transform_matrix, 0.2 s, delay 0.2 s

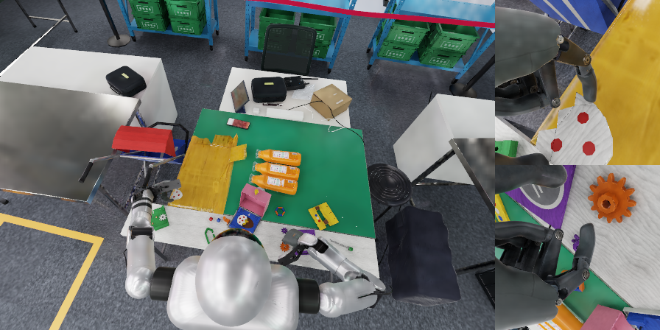R 273 -244 53, 0 2 -100, 49 87 2, 37, tips 16 98 123, 8 134 140, -4 97 79, -24 102 82, -45 98 76. L 494 399 87, 1 -50 -86, -98 17 -11, 56, tips -4 -85 132, -7 -145 145, -11 -95 78, -31 -98 78, -52 -94 71. Camera -85 -23 1341, 54 2 -84, 8 -100 3
right matrix: -0.873 0.487 0.005 0.273 0.487 0.873 0.016 -0.244 0.003 0.016 -1.000 0.053; gripper: 0.037; thumb: 0.016 0.098 0.123; index: 0.008 0.134 0.140; middle: -0.004 0.097 0.079; ring: -0.024 0.102 0.082; little: -0.045 0.098 0.076
left matrix: -0.201 -0.980 0.009 0.494 -0.847 0.169 -0.503 0.399 0.491 -0.108 -0.864 0.087; gripper: 0.056; thumb: -0.004 -0.085 0.132; index: -0.007 -0.145 0.145; middle: -0.011 -0.095 0.078; ring: -0.031 -0.098 0.078; little: -0.052 -0.094 0.071

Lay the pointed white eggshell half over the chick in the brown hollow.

right matrix: -0.873 0.487 0.004 0.273 0.487 0.873 0.016 -0.244 0.004 0.016 -1.000 0.053; gripper: 0.039
left matrix: -0.351 -0.936 -0.034 0.472 -0.749 0.302 -0.590 0.324 0.563 -0.182 -0.807 0.106; gripper: 0.014; thumb: -0.005 -0.084 0.132
